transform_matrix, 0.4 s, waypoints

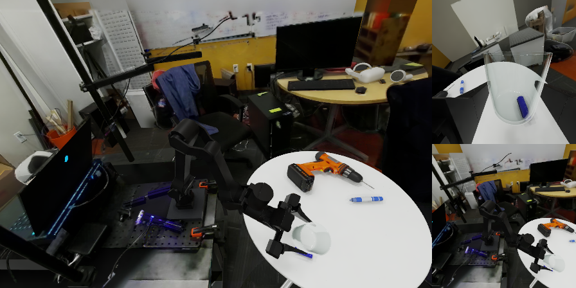R 410 -179 104, 86 -37 -36, -49 -80 -34, 74. Camera 259 -464 706, -15 77 -62, 98 5 -16
matrix: 0.160 -0.491 0.856 0.410 -0.464 -0.803 -0.374 -0.179 0.871 -0.337 -0.357 0.104; gripper: 0.074

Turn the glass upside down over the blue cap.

matrix: -0.287 -0.418 0.862 0.410 -0.924 -0.114 -0.364 -0.179 0.251 -0.901 -0.354 0.105; gripper: 0.068
